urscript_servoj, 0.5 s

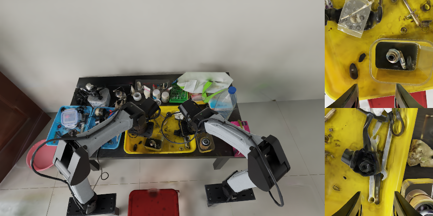R joints 31 85 59 -46 7 24, 282 -162 113, 33 6 -94, 12 -99 -2, 33. L joints -45 105 87 -64 -5 -30, 274 58 127, 16 -3 -99, -26 -97 -1, 38. Camera -113 -20 925, 55 -2 -84, -8 -100 -3
servoj([0.5423, 1.4749, 1.0334, -0.8097, 0.1187, 0.4140]) # right
rq_move(169) # right
servoj([-0.7777, 1.8284, 1.5104, -1.1146, -0.0870, -0.5157]) # left
rq_move(156) # left

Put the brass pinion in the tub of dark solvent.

servoj([0.6832, 1.8794, 1.5163, -1.0389, 0.2522, 1.0232]) # right
rq_move(188) # right
servoj([-0.6338, 1.6461, 1.3368, -1.1235, -0.0647, -0.3607]) # left
